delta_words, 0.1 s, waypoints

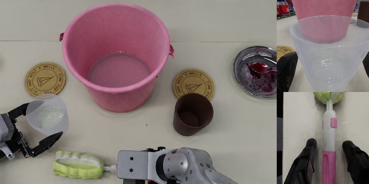R -8 669 133, -57 81 12, 4 -12 99, 35. L -195 644 237, 82 8 56, 57 -1 -82, 83. Camera 693, 0 91 42, 100 0 0

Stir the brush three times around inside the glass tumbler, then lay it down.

R near 1 tipaway 0 open 1 L right 1 tipaway 0
